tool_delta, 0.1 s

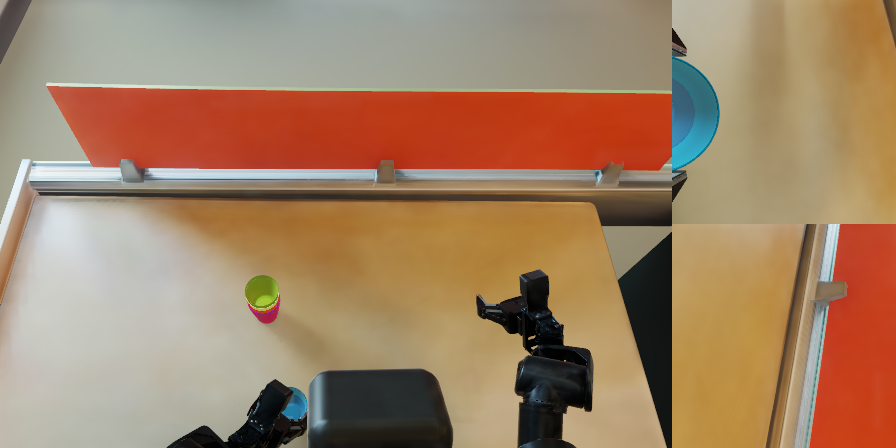R 391 1163 499, -22 56 80, 96 -2 28, 107. L -68 1238 261, 40 71 58, 82 0 -57, 77. Camera 1337, 2 87 49, 100 -2 0

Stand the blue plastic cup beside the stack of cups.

L503489502500500499483
